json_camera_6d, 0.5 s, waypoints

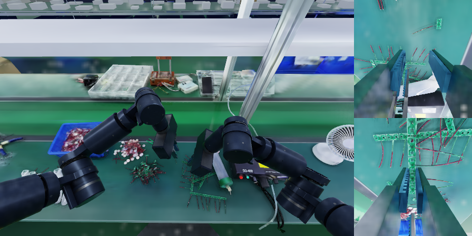R 57 196 625, -35 57 74, -26 70 -66, 8. L -5 152 630, 29 70 65, 16 -71 69, 30. Base. Head 0 46. Camera 652, -1 -69 -72
{"right": {"position": [0.057, 0.196, 0.625], "rotation": [0.901, 0.423, 0.099, -0.258, 0.704, -0.662], "gripper": 0.008}, "left": {"position": [-0.005, 0.152, 0.630], "rotation": [-0.942, 0.098, 0.322, 0.162, -0.707, 0.689], "gripper": 0.030}, "base": [0.000, 0.000, 0.000], "head": [0.000, 0.803]}

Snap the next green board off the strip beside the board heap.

{"right": {"position": [0.057, 0.196, 0.625], "rotation": [0.900, 0.425, 0.098, -0.259, 0.702, -0.664], "gripper": 0.000}, "left": {"position": [0.008, 0.168, 0.615], "rotation": [-0.919, 0.046, 0.391, 0.250, -0.698, 0.671], "gripper": 0.030}, "base": [0.000, 0.000, 0.000], "head": [0.000, 0.803]}
